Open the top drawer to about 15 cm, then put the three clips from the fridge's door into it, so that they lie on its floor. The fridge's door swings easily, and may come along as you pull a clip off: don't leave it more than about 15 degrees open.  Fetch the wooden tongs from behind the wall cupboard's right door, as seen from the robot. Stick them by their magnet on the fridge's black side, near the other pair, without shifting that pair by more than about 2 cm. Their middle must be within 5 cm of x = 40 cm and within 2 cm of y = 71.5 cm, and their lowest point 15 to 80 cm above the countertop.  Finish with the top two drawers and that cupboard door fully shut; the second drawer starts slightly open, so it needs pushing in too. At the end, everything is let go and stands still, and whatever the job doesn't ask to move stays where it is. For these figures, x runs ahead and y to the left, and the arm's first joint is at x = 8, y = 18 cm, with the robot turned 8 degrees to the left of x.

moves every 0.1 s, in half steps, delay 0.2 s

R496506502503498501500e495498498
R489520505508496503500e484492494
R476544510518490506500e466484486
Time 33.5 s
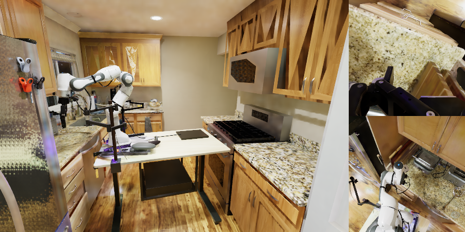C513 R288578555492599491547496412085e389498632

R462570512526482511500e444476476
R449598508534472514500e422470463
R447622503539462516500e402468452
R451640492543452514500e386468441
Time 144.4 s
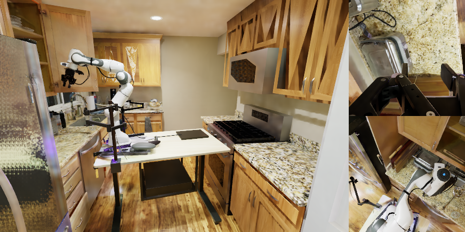C513 R253520624468594488594529483048e387497631

R394508506522486506500
R391508504522486506500
R389508505521486504500
R394508506521486504500
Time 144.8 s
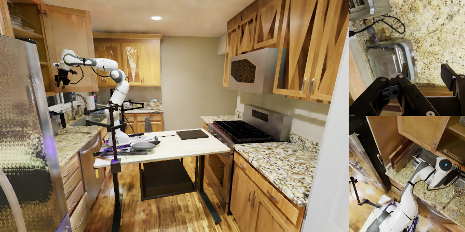C513 R239521624468595496594531491048e375493629

R391508504519486503500
R387508504519486503500
R391508504517486504500
R389506503515488505500
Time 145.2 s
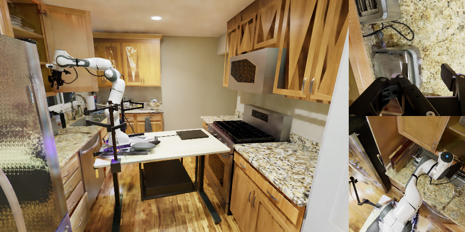C513 R225523624467595503595533498048e363491626

R387506504512490504500
R391506504510490502500
R389506505508492503500
R390506507505494502500
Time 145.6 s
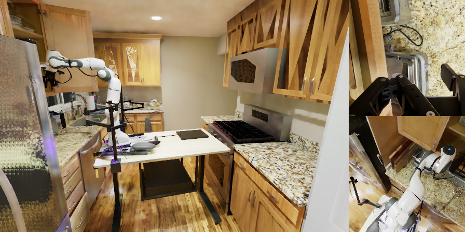C513 R211524623467594507594533503048e350491623

R396506507503494503500
R416504507503494501500
R429504506
R442504507
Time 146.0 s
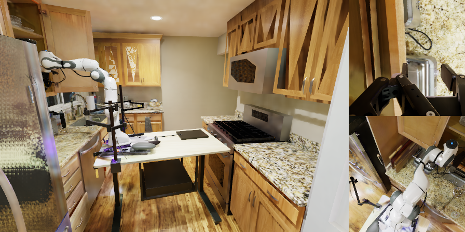C513 R198525623466593511594534505048e338493620

R451504508496494500500
R460504508496494500500
R466504508496494500500
R470506506497496497500
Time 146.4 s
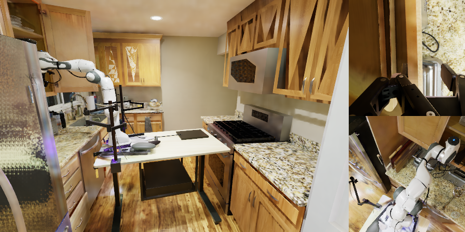C513 R190525623465593512594535506048e329496619

R474506505497496497500
R474506505497494497500
R473508507497494499500
R480508509496494500500
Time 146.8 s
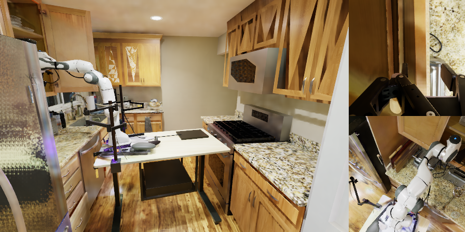C513 R186525622465593512594534506048e325498618

R486508508495496498500
R492506508495496498500
R495504509497494497500
R497506508497494499500
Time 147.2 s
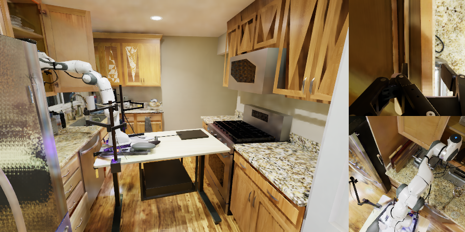C513 R184525622465593512594534506048e322499617

R497506508496494500500
R497508508
R496506506
R496504502
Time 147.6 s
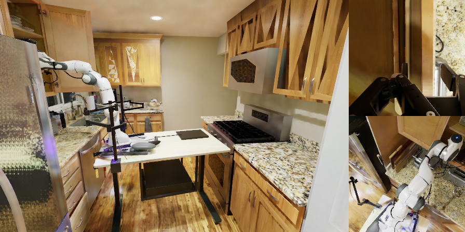C513 R184525623465593510594534507048e322499618

hold
R498500496
R498498496
R498498496
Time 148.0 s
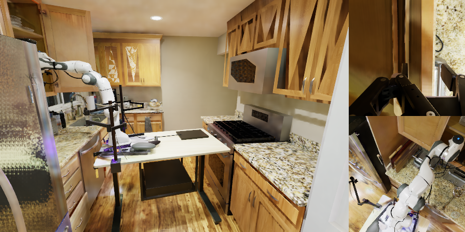C513 R184526624466594509594534507048e321499618

hold
hold
hold
hold
hold
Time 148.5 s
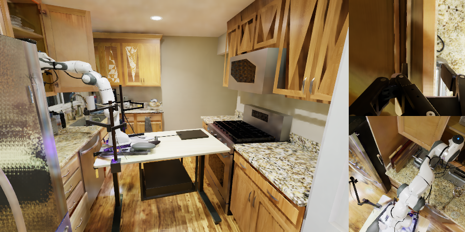C513 R183526623465593509594534508048e321500618

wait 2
R479508496501500497500
R460512493502498495500
R446514490501498493500
R440514491501498493500
R450508495501498493500
R460510502502498495500
R472510505
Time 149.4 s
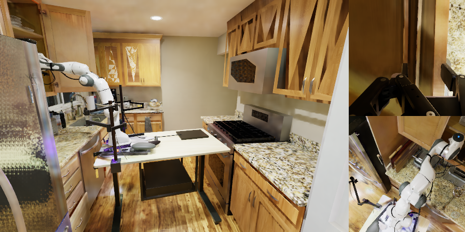C513 R178528621466594509594533509048e315503617

R481508506
R489508505
R493510505
R496510506
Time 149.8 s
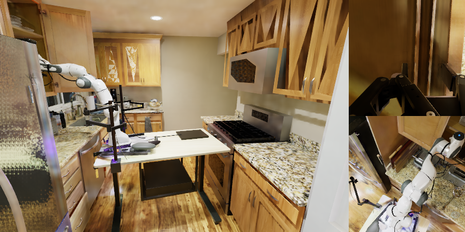C513 R173530621467594510594533509048e309507616

R496512506
R494516507
R494514507
R495512504
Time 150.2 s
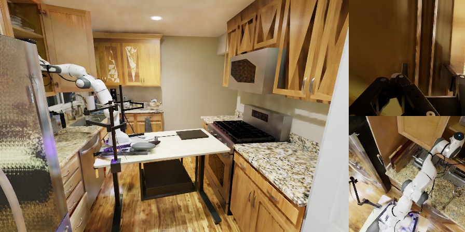C513 R172532621467594510594532509048e308507616

R497508503
R497504503
R497504503
R497504503
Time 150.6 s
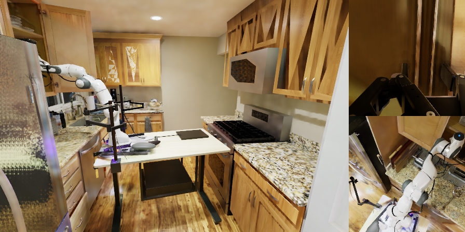C513 R172533621468594510595531509048e308508616

R497504503
R497504503
R497504503
R497504503
R497504503
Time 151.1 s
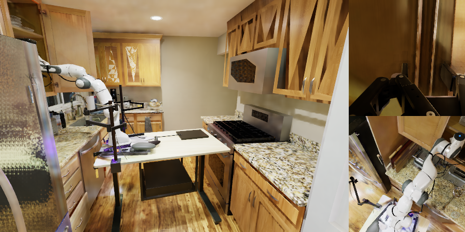C513 R172533621468594509594531510048e308508617

R497504503
R497504503
R498504501
R498504501
R500504500
R500504500
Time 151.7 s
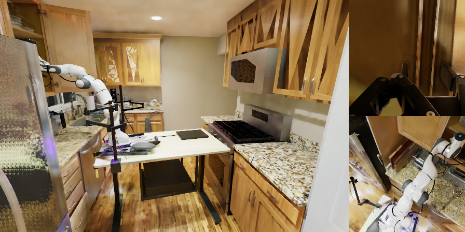C513 R172533622468594509594531510048e308508617

R500504500
R500504500
R500504500499500498460
R500504500499500498460
R502502499499500498460
R503502497499500498465
R505502496499500498473
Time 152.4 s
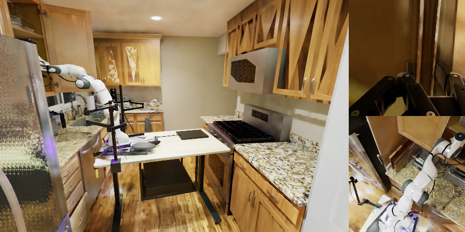C513 R171533622468594509594532510031e307508617

R505502496499500498473
R505502496499500498473
R505502496
R505502496
R505502496
R505502496
R516490497
R528478499
R539466501
R549454503
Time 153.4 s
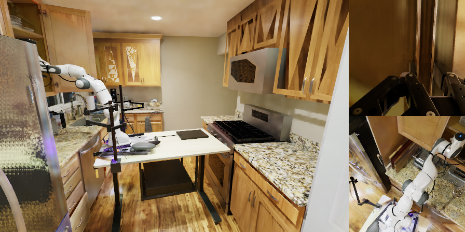C513 R172533622468594509595531510027e307508617

R542456502
R534460503
R525470503
R520476502
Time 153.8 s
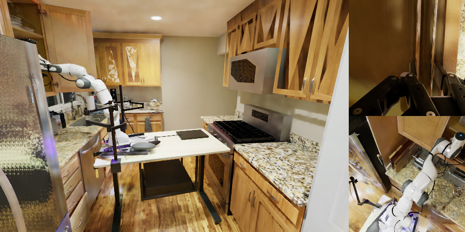C513 R175531622470595509595529509027e308507617

R519480503
R516480502
R512486502
R505492502
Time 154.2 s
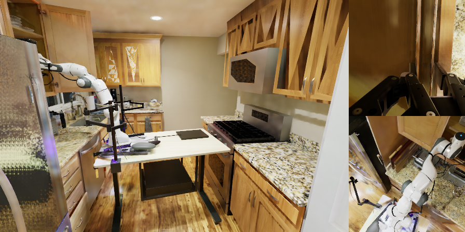C513 R177529622470595508595530509027e310506617

hold
R493502503
R491504504
R490502502
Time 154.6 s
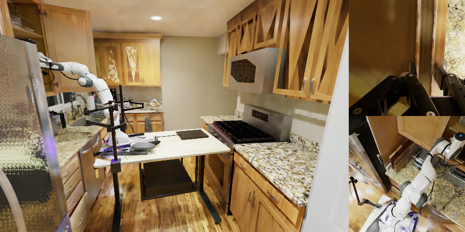C513 R179527622469595508595530510027e313504617

R493498503
R494498500
R494498500
R494498500
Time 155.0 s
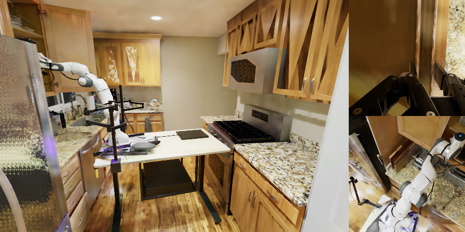C513 R178527623468595509595531510027e314504617

R496498500
R496498500
R525494503497500499490
R554488504495500498490
R582484505491500499490
R606482505488500498490
R622484501486498497490
R629490498485498495490
R629496483481498495490
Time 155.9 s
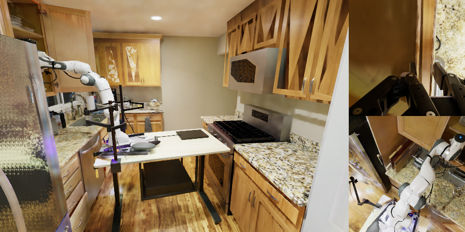C513 R185524624468595507595531509027e320500618

R628500468479496496490
R623502457474496496490
R618504444472496496490
R613506433470496495490
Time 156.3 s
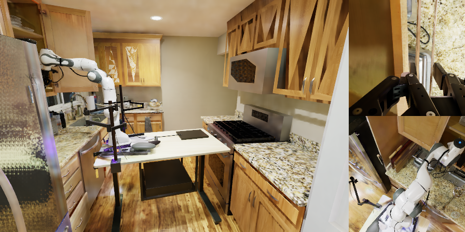C513 R200521624470595501595530507027e334494621

R608506426470498495490
R600508417469498493490
R593508411469500493490
R589508408468500492490
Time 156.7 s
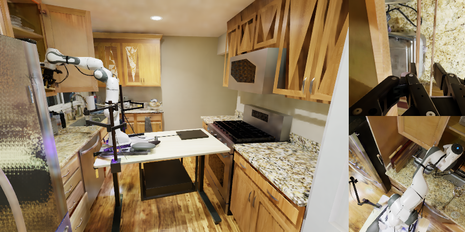C513 R213520616471595490595529507027e347492622

R587506407466502492490
R584506406466502492490
R582504407466502492490
R582504407466500492490
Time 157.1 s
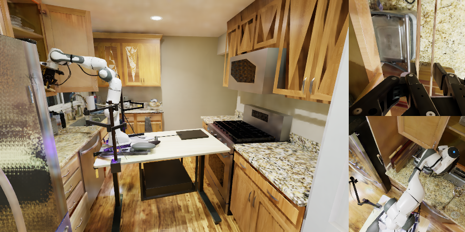C513 R223520604474594477596528504027e355491624

R580502406466500492490
R577502409466502492490
R574500408467502494490
R574500408467502494490
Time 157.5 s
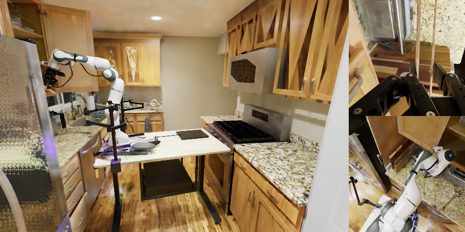C513 R232520592478590463597525502027e363491625

R574500408467502494490
R577500409467502494490
R577500409467502494490
R575498410469502493490
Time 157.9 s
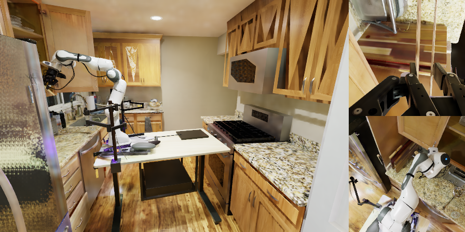C513 R240519579481585451597522500027e369492627

R575498410469502493490
R575498410468502492490
R574498413468502492490
R574498413468504492490
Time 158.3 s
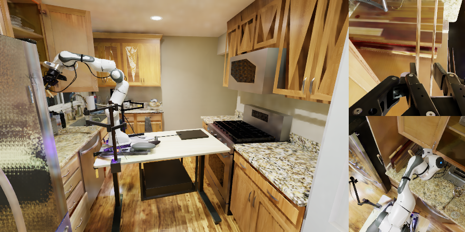C513 R249519566483578440598520498027e376493629

R572498413468504492490
R572498413469502493490
R572498413469502493490
R572498413469502493490
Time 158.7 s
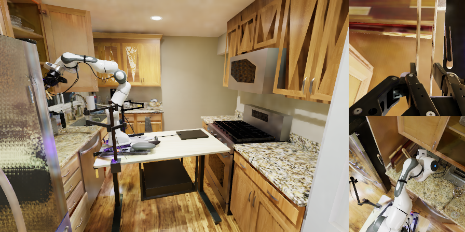C513 R257519553486569429599517497027e381495631

R571498416468502492490
R571496416468502492490
R569496417470502491490
R570496419471502493490
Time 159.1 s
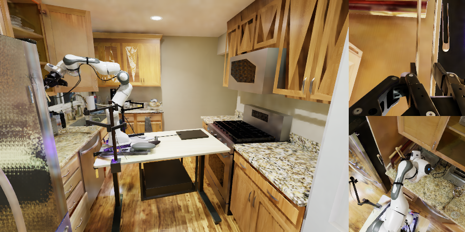C513 R266518540488559420599514495027e385497634

R567496417471500493490
R567498417471500493490
R565498418472500495490
R564498419472498496490
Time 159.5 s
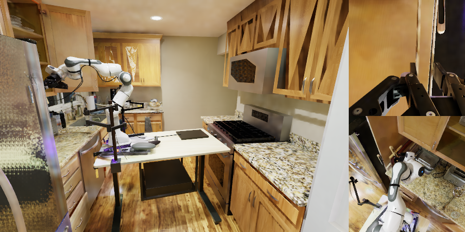C513 R274518527490548413599510494027e388498636

R562498420472498496490
R561498422472498496490
R560498421472498496490
R557498420474498496490
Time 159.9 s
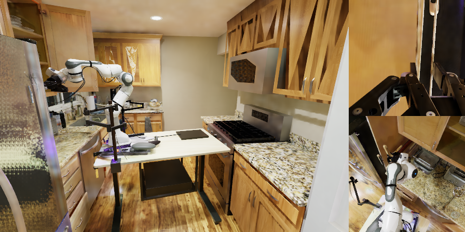C513 R282517514492537407600506493027e387499638

R554498417474498496490
R551500414477498497490
R547500411477498497490
R543498412480498498490
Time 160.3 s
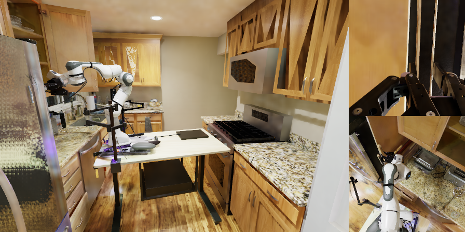C513 R291517503493525403600502493027e386498639

R528494432484498498490
R517488437489498500490
R508484440492500501490
R505482444494500500490
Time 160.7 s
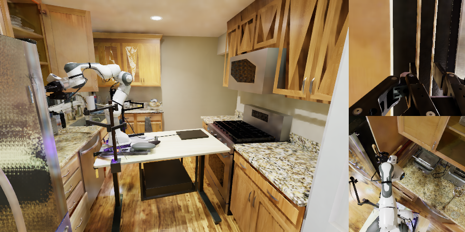C513 R297519492494517402600500494027e383496636

R505484446
R503486451
R503486455
R503486460
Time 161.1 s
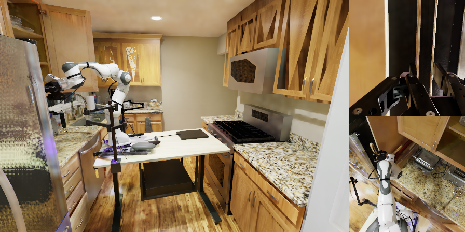C513 R298519486494516401600500494027e380495633

R502486469
R503486471
R503486471
R505488470
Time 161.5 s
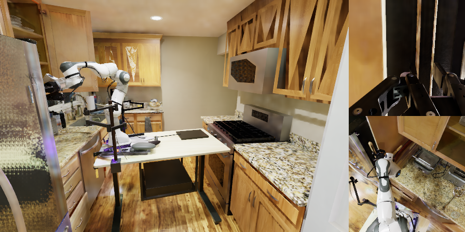C513 R298519482494516401600500494027e378494631

R504488472
R503488477
R501486482
R500486485
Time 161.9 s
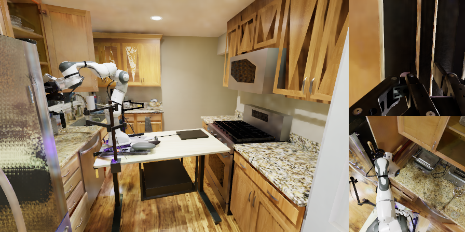C513 R299519480494516401600500494027e377493629

R502486488
R502486488
R501490491
R498492494
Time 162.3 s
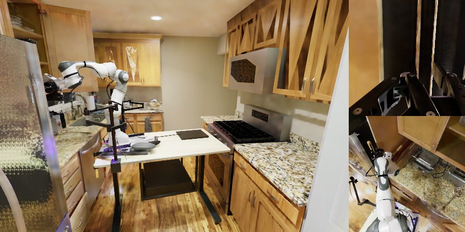C513 R299518479495515401600500495026e376493629

R498496496
hold
hold
R500498496
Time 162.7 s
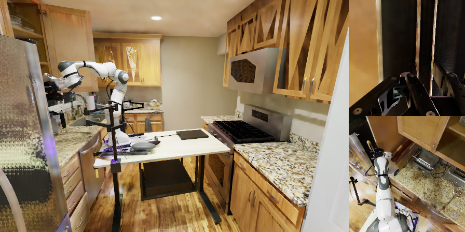C513 R299517478494514401600500494026e376493628

R502498490
R503500492
R503500492
R503500492
R503500492
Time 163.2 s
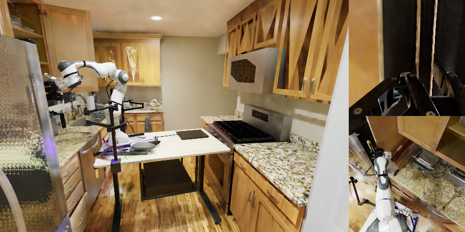C513 R299517478494514401600500494026e376493628

R503500492
R503500492
R503500492
R503500492
R503500492
R503500492
R503500492
R503500492
R503500492
R503500492500498500518
R504500494500498500518
R504500494500498500518
R501502497500498500511
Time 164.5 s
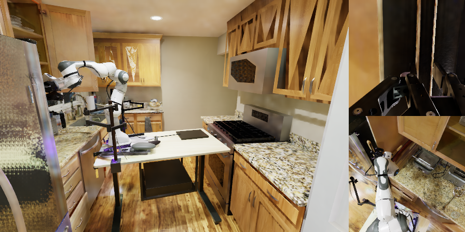C513 R299517478494514401600500494030e376493628

R502498532
R506494560
R507492579
R507490604502504499500
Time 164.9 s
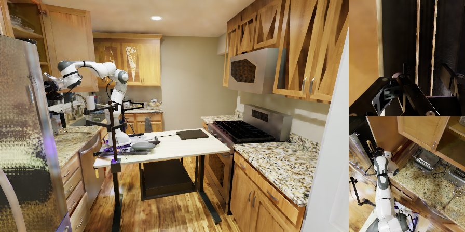C513 R299516477494514401600500494044e376493628

R509490620505510496500
R510492628506512493500
R508492633507518491510
R503494636507522491510
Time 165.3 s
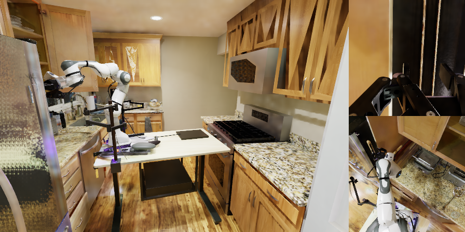C513 R297513486491513401600502491044e381495633

R497498633507524491507
R495498632509526490505
R490500632510526487505
R489500628510528487500
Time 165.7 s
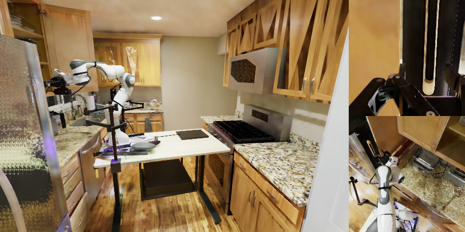C513 R296510501482516403598500482055e391501642

R486498627510530487500
R484500626510532487500
R483500624512532486505
R482500623511532485508
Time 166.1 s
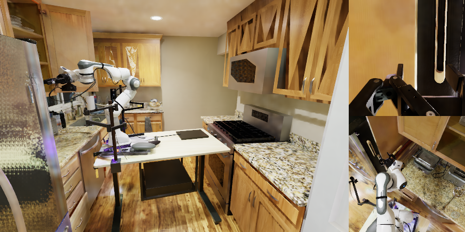C513 R293506516471521407595498470060e401508646

R482502623512532482507
R481502621512534482500
R480502619514534481500
R480502619514536481500
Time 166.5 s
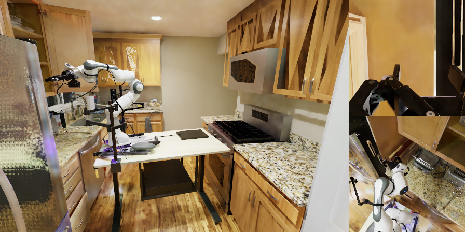C513 R288502531458527414589496455068e411516644

R480500617513536479500
R479494615511536480508
R479492615511534480508
R480492613512534482506
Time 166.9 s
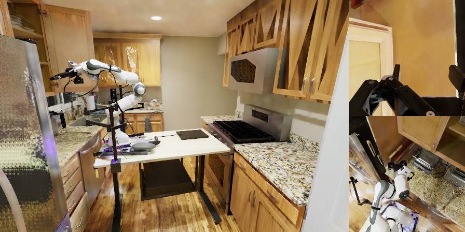C513 R284500545446536424581495441069e420522636

R483492614510534483500
R485494615510534483500
R488494616508532484500
R492496616508530484505
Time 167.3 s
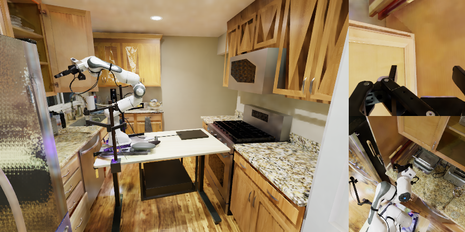C513 R280497559438544435571495429076e423524628

R495496617506530484505
R497498616506528484500
R501500617505528487500
R504502618504526488500
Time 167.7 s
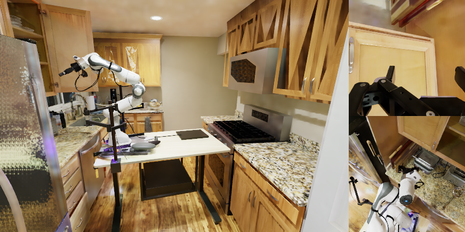C513 R277494574432549445561496421081e423524623

R506504617504526488500
R510506617502524488500
R515506617502522490500
R516508617501520491500
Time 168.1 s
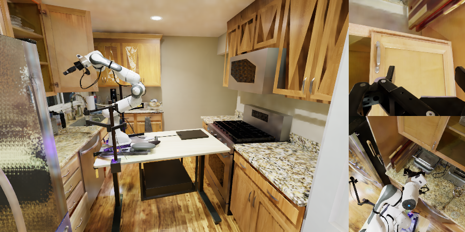C513 R276492589428553454552498415081e423524619

R520510615501518491500
R523512616501516493500
R526514615501514493500
R528516614500512496500
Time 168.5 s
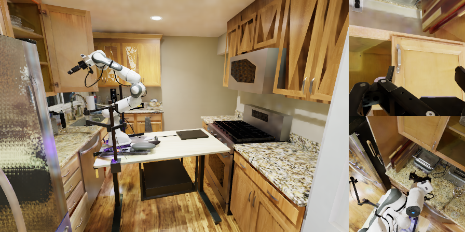C513 R277490604425554461545498411081e423524618

R530518613501510497500
R532520612501508497500
R533520610501508497500
R533520610501508497500
